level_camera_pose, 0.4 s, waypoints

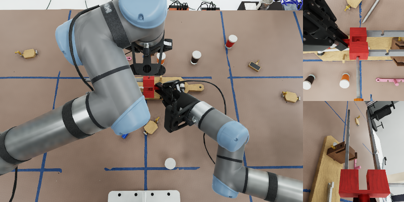R 38 642 292, -61 43 67, 0 -84 54, 18. L 1 524 363, 2 94 35, -100 2 2, 14. Camera 813, 1 94 35, 100 -2 0
R510661323439543567500416554018 L500631341502594535400502502014

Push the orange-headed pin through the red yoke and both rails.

R510660323439543567500416554000 L500634339502594535400502502000
